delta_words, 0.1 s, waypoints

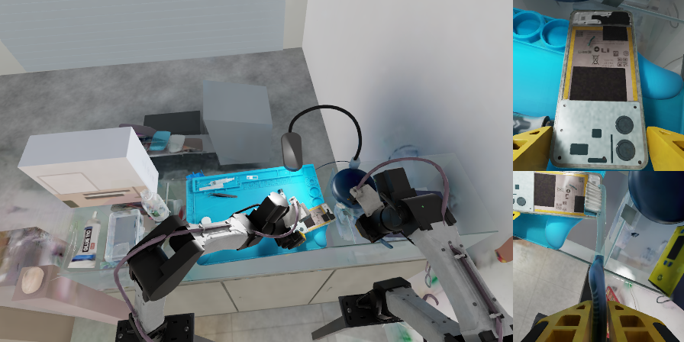R 272 752 300, -12 96 27, 87 -2 48, 10. L 98 874 351, 65 70 28, 43 -3 -90, 69. Camera 909, -2 84 54, 100 2 0

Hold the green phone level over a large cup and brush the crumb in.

R left 5 down 22 tipnear 2 ccw 1 tipleft 1 close 10 L right 13 up 15 away 11 tipaway 3 tipright 3 close 13
